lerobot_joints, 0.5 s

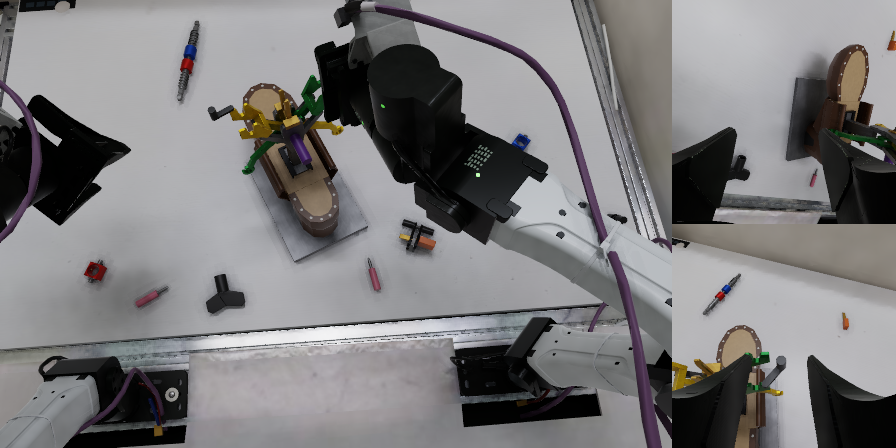R joints 45 75 67 -4 27 6, 346 -59 308, 93 31 -20, 31 -95 0, 48. L joints -1 60 61 -48 6 -44, 277 259 224, 70 -12 -71, 43 -72 54, 71. Camera -30 -28 804, 33 -1 -94, -7 -100 -1
{"right_j1.pos": 45.2, "right_j2.pos": 75.3, "right_j3.pos": 66.6, "right_j4.pos": -4.3, "right_j5.pos": 26.5, "right_j6.pos": 5.7, "right_grip.pos": 55, "left_j1.pos": -0.5, "left_j2.pos": 59.5, "left_j3.pos": 61.5, "left_j4.pos": -47.6, "left_j5.pos": 6.0, "left_j6.pos": -43.9, "left_grip.pos": 83}

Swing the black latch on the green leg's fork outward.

{"right_j1.pos": 44.0, "right_j2.pos": 78.7, "right_j3.pos": 65.9, "right_j4.pos": -0.5, "right_j5.pos": 26.4, "right_j6.pos": 5.9, "right_grip.pos": 38, "left_j1.pos": -0.5, "left_j2.pos": 59.5, "left_j3.pos": 61.5, "left_j4.pos": -47.6, "left_j5.pos": 6.0, "left_j6.pos": -43.9, "left_grip.pos": 83}
